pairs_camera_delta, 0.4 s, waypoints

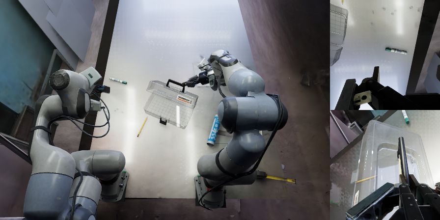R 118 -159 1186, -84 22 50, 36 -48 80, 11. L -340 -99 971, 2 0 100, -100 -4 2, 88. Camera 1214, 1 -46 -89

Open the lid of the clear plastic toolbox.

R: position x=+11 y=-26 z=+27 rotation rx=-9.9 ry=-3.6 rz=+1.5 grip=-10
